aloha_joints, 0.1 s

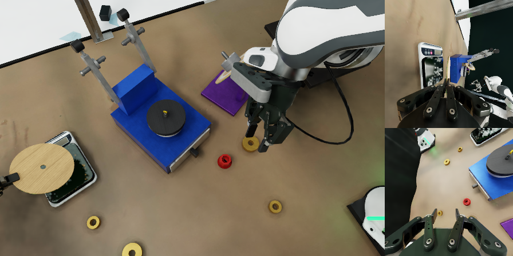R joints -6 -9 33 -145 44 118 -85, 296 -238 193, -37 41 -83, 91 -3 -42, 56. L joints 28 18 -26 -140 -84 122 64, 481 339 133, 18 -90 -39, 8 -39 92, 5. Camera 136 4 788, 39 -18 -90, -42 -91 0
[0.494, 0.317, -0.459, -2.448, -1.460, 2.131, 1.117, 0.05, -0.103, -0.150, 0.576, -2.522, 0.760, 2.062, -1.487, 0.62]

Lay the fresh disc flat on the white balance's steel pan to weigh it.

[0.495, 0.312, -0.460, -2.453, -1.464, 2.130, 1.117, 0.00, -0.073, -0.140, 0.636, -2.558, 0.688, 2.205, -1.495, 0.62]
